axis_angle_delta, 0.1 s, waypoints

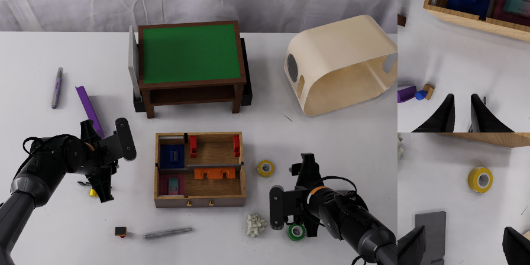R 306 -192 90, 51 15 -85, 85 7 52, 71. L 345 197 122, 33 -20 -92, -92 -30 -26, 14. Camera -9 8 972, 45 1 -89, 2 -100 0

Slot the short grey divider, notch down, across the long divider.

right position: -0.3 -1.0 -1.5; rotation: -0.18 0.98 0.01 9.0; gripper: 7.0
left position: -0.1 3.7 1.5; rotation: 0.62 -0.52 0.59 8.3; gripper: 1.5
